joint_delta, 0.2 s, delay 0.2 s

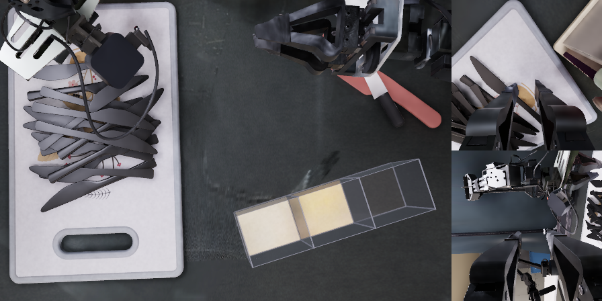R joints -2 -8 61 6 -52 87, 30 -50 221, 12 99 0, 0 0 -100, 27. L joints 15 3 38 1 50 52, 79 188 37, 0 2 -100, 81 -59 -2, 20. Camera -116 -2 709, 7 -2 -100, 0 -100 2

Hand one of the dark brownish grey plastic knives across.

R500500500500500500499 L504491476502518300499
